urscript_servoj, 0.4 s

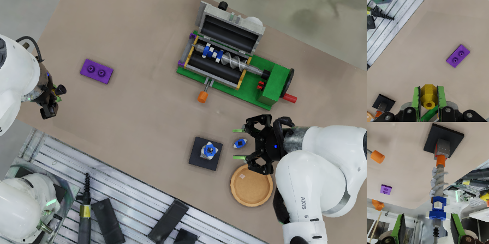R joints 17 -12 6 -126 44 109 66, 400 -80 238, -20 58 -79, -88 -47 -12, 58. L joints 0 -44 -6 -129 -4 85 -139, 303 356 344, 0 0 -100, 72 70 0, 23. Camera 275 16 1325, 10 5 -99, 44 -90 0
servoj([0.2951, -0.2142, 0.1058, -2.1911, 0.7611, 1.9078, 1.1579]) # right
rq_move(85) # right
servoj([-0.0086, -0.7757, -0.0974, -2.2500, -0.0785, 1.4899, -2.4336]) # left
rq_move(189) # left

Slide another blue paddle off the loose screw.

servoj([0.3081, -0.1733, 0.1063, -2.1315, 0.7690, 1.8093, 1.2201]) # right
rq_move(255) # left
